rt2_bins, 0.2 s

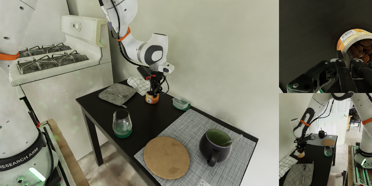R 625 33 63, -1 -1 -100, 41 91 -1, 10. Camera 94 -430 518, 56 63 -53, 75 -66 1

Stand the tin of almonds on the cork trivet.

0 128 128 128 128 128 128 255
